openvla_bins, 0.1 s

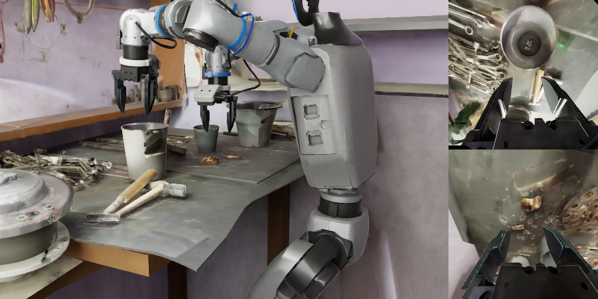R -15 -54 1168, 0 98 19, -93 -7 35, 55. L -182 -82 960, -8 94 34, 97 15 -19, 49. Camera 272, -1 -98 -21

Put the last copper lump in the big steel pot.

126 138 125 128 125 126 178 128 128 128 128 128 128 157
